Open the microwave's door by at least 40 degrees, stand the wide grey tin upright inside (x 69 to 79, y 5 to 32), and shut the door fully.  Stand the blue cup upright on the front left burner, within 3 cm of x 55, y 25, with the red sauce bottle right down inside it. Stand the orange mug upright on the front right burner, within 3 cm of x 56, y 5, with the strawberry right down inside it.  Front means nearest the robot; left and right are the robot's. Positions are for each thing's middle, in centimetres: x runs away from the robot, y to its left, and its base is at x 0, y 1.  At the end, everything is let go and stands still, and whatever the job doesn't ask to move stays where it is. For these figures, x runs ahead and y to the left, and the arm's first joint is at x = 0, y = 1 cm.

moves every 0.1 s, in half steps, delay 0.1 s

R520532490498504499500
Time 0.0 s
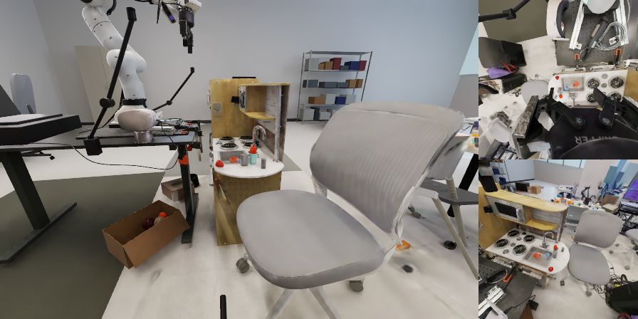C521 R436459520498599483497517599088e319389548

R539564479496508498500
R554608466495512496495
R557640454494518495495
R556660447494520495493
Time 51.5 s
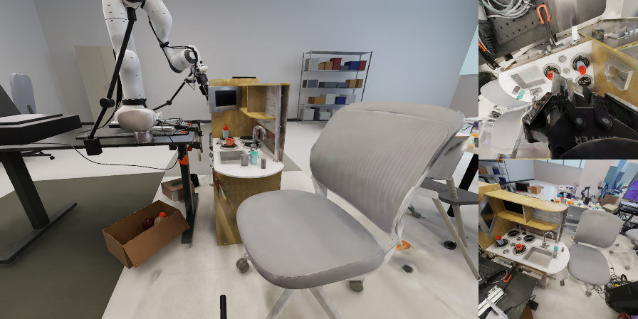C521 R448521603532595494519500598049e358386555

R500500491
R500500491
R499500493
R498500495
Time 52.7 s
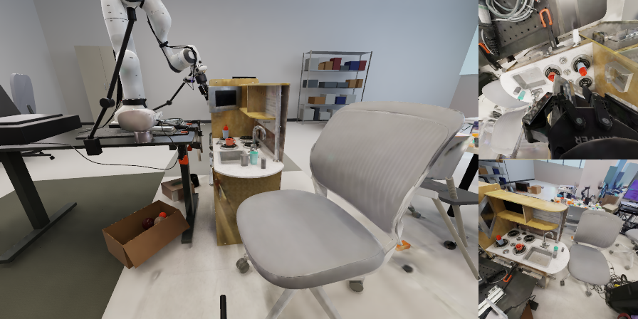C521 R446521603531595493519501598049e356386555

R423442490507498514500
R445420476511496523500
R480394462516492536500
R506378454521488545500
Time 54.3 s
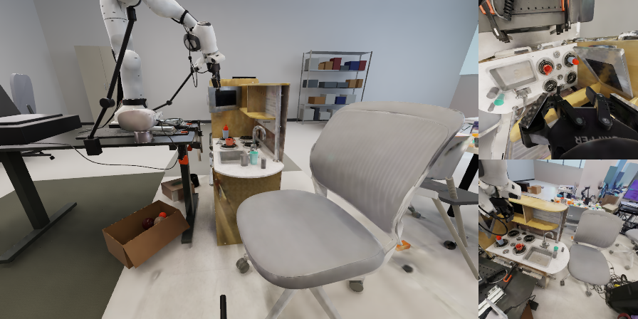C521 R470505565514589544501456590062e360386544

R593582402497510474500
R590584399497512474500
R587592391495512473500
R584600385496510476500
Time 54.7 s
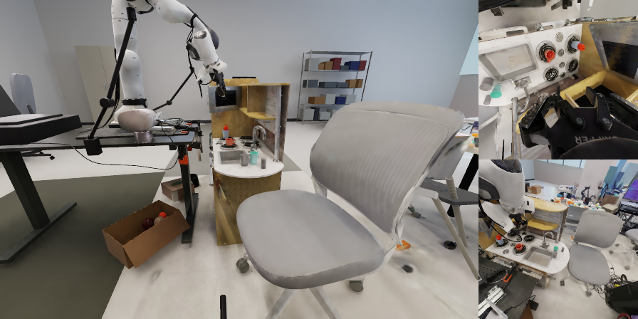C521 R479513557527583549498449586062e371389550

R583616373495508473505
R586630361492508470505
R580644350487506467505
R572656344482504467500
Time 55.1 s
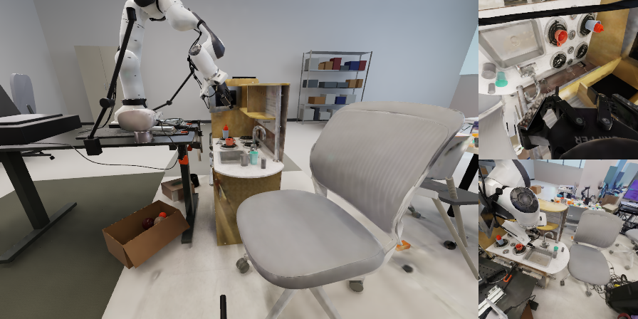C521 R491526541546574549492448585068e388398552

R560662342475500468500
R551666342471496468500
R536666345465492466500
R527668345462488464500
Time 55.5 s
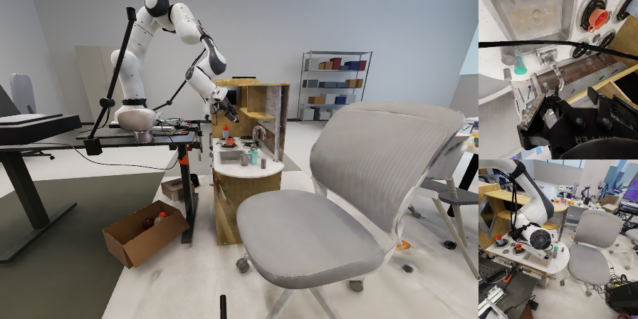C521 R500544521562566543483458589069e405412548

R513668347455484463500
R503668349452480462500
R489652371454480467500
R476636393456480470500
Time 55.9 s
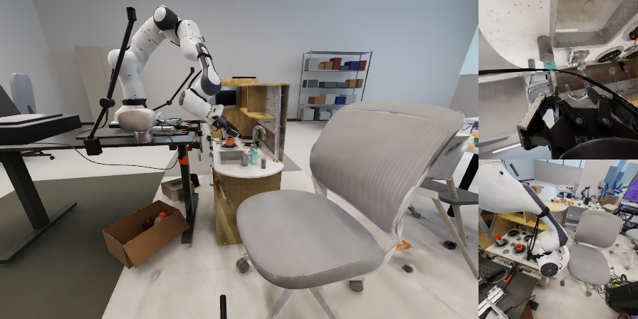C521 R503560503573558536471478593069e416428539

R477602432470486484500
R483570461480490495500
R491546482489494504500
R494532490493496506500
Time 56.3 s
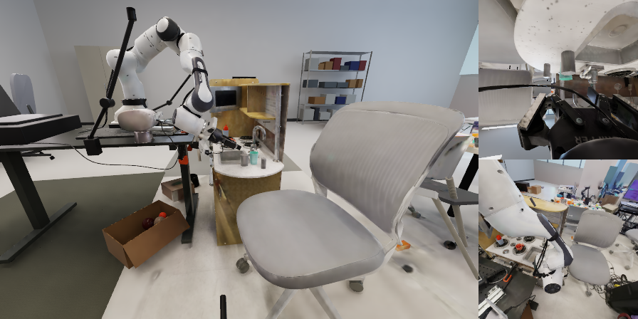C521 R501573491579551533463498593069e421442531

R490530493494498508500
R483534490496498509500
R480534491496500509500
R483530490496500509500
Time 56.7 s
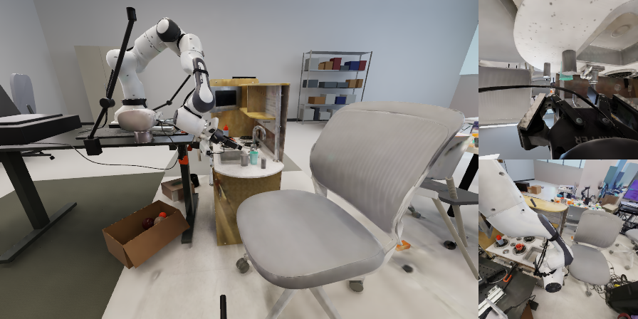C521 R501574491579551533461500592069e421443531

R489520490497500507500
R496508494
hold
R502496501
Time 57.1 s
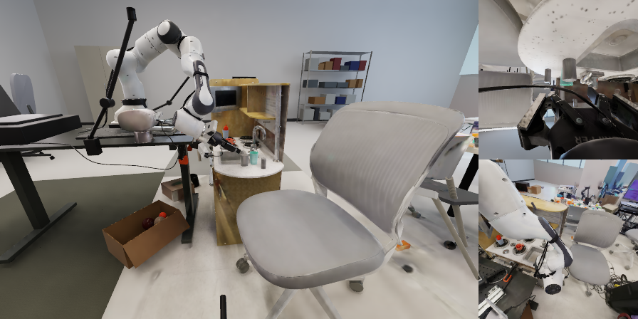C521 R500578489578554532462500592069e422445531

R498496504
R497498505
R497498505
R496498503
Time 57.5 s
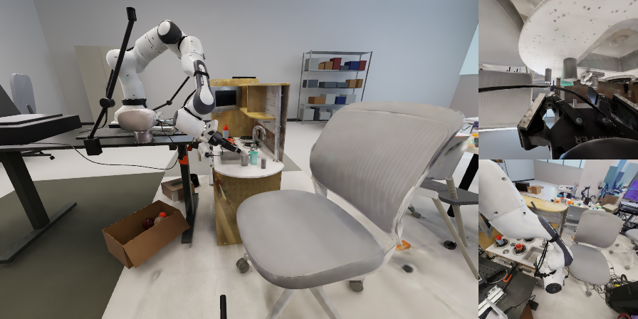C521 R500578489577555532461501592069e422445531

R497496501
R497496501
R497496501
R499496502
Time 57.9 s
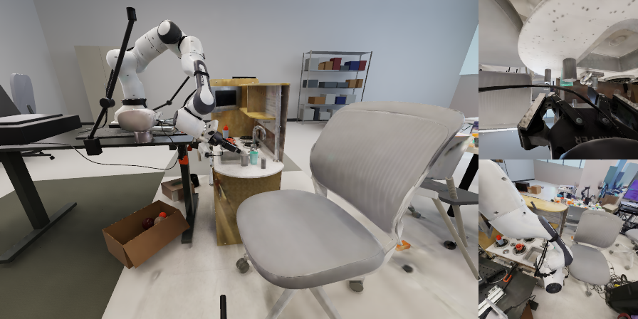C521 R500578489577555532461500592069e422445532

R499496502
R499496502
R499496502
R499496502
R499496502
R515524501
R532552498
R541580502
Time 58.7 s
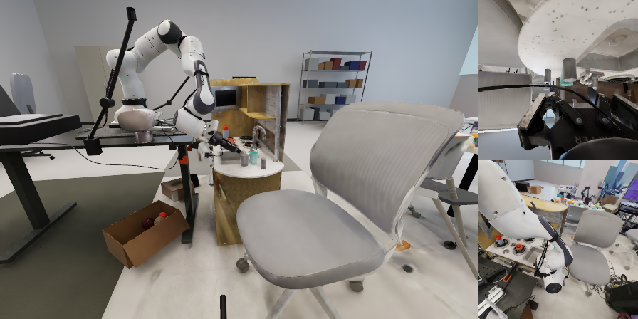C521 R500578489577555532461500592069e422445532

R547602503
R553600505
R556590507e515606501
R556570504e512590503
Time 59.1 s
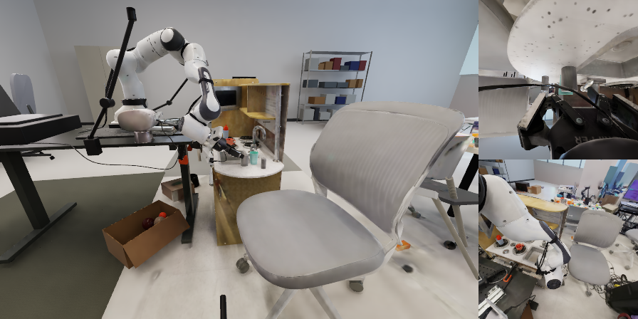C521 R505587492576556534460499592069e424453532

R552556503
R535540501
R518530500
R511524496
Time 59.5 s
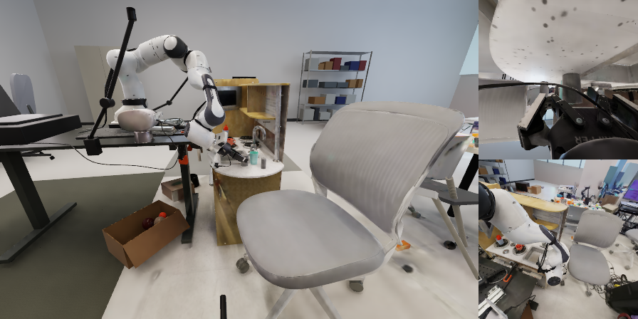C521 R509593494576556534460499592069e425460532

R508520493
R508520493
R508518493
R508518493
R507518494
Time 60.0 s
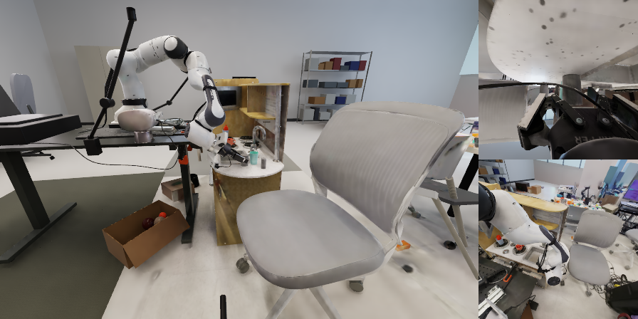C521 R510593494576555533460499592069e425461533

R506516496499500497460
R505510498499500497460
R505502498499500497460
R504496497499500497460
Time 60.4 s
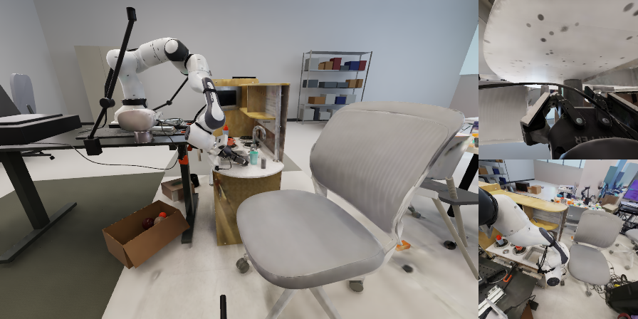C521 R510596494577555533461499592052e425464533

R501494498498500499460
R499494497498500499460
R496496498500500500460
R496496498500500500460
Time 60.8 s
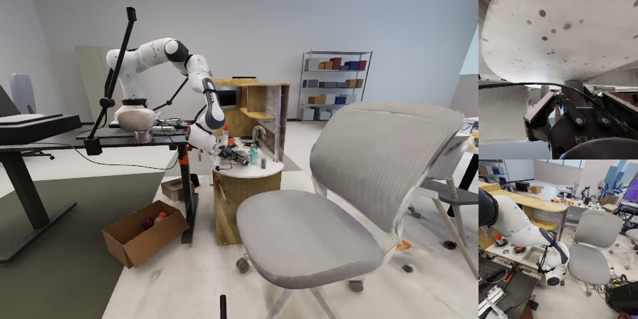C521 R511596494577555532462500592043e425464533

R498496499
R497496501
R498496504
R498496504
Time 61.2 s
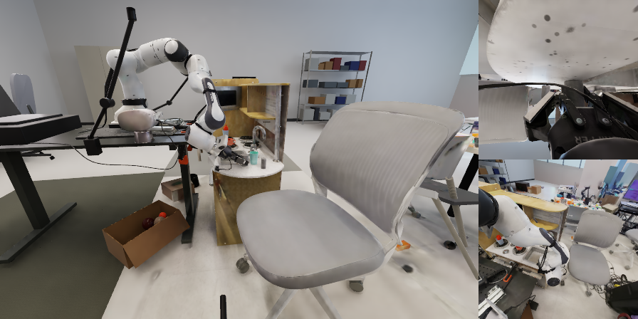C521 R511596493577555532462500592043e425464532

R488464506
R476432509
R465390517499488502490
R455356529500476504490e485368535
R443326550500458509490e477352544
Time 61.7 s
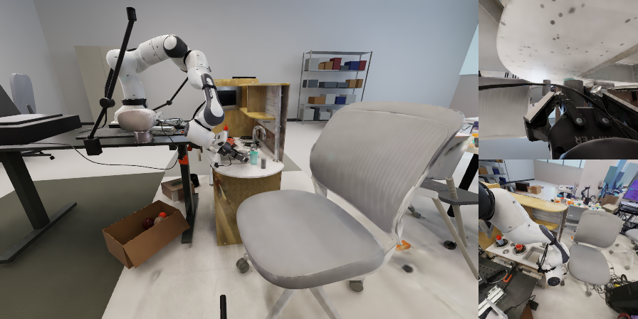C521 R510591492577555532461501592043e425460532

R432312568500448513490
R429320599502452514490
R430332624504458515490
R436358653504474515490
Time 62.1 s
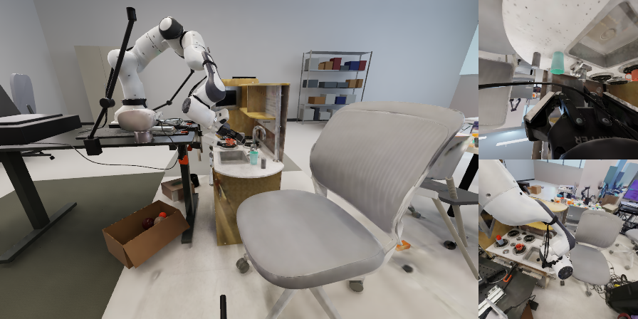C521 R505568497566559547440503580043e422441537

R440376673506484516490
R444394684507496514490e409358585
R446406683504506515490e395364576
R449412682505514513490
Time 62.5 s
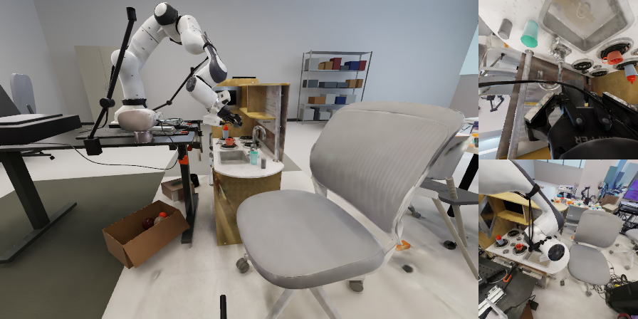C521 R500549519557562555430501572043e413422549

R453412682506518512490
R461414681507522508490
R465418680508524506490
R475426679508524502490
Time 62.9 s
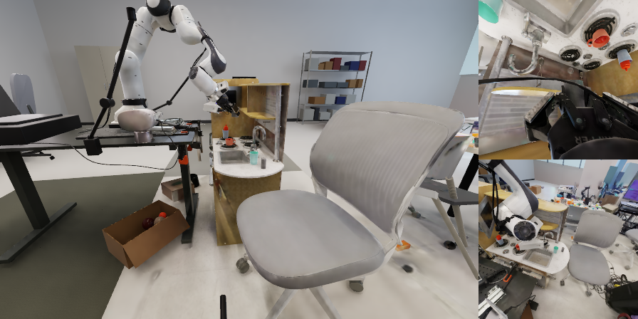C521 R496537550557565551434499575043e398406560

R486432677509524500490
R511450672511522492490
R535466667510520485490
R563484638507516481490
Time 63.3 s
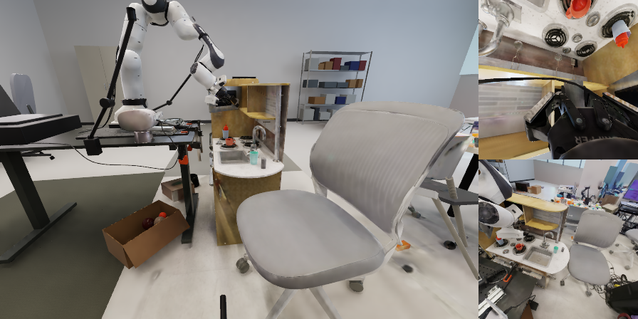C521 R496528578564561547442497582043e387399567

R586500612503512484490
R612514582499510488490
R628524566498508495490
R627536554496506498490
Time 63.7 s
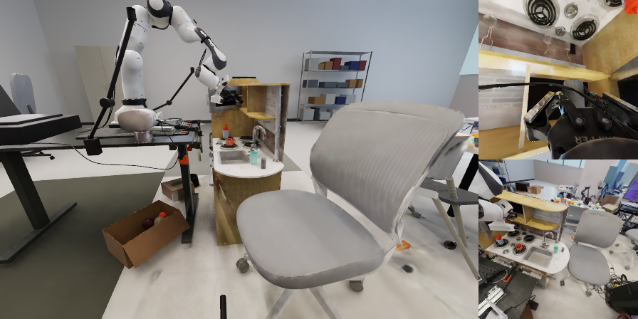C521 R505525597570554546446499584043e388402574

R620542550
R594554536
R569560522501506503490
R538550505501506503490
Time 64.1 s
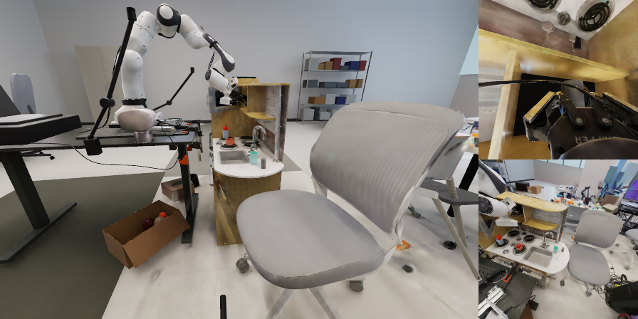C521 R517527604571554545446501584043e395410581

R513534495503506504490
R507516494504504502490
R508504497504504500490
R510500498504504500490
